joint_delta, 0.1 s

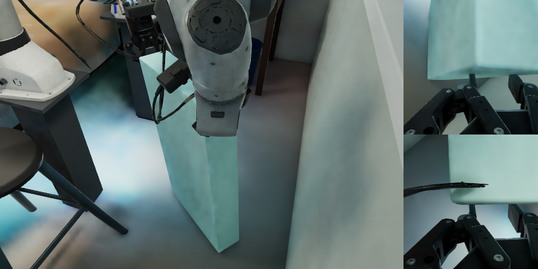R joints -140 -78 -112 -137 -118 136 -132, -333 112 563, -38 26 -89, 62 78 -3, 43. L joints 21 -48 139 -98 62 106 -15, -615 334 596, 7 -52 -85, -54 -74 40, 44. Camera -727 825 1011, 23 -70 -67, -95 -32 1

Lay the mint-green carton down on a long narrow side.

R502494503496470490549501 L503515494466503499502501
